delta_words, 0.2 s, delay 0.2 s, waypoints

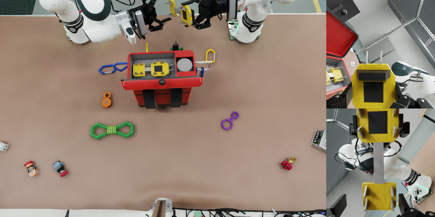R 13 620 672, 92 -1 39, 20 86 -46, 89. L 72 565 570, -92 -1 -38, -19 -86 47, 71. Camera 1039, -2 94 33, 100 2 0

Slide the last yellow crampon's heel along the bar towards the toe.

R right 22 down 9 away 1 tipleft 1 open 1 L tipaway 0 close 40
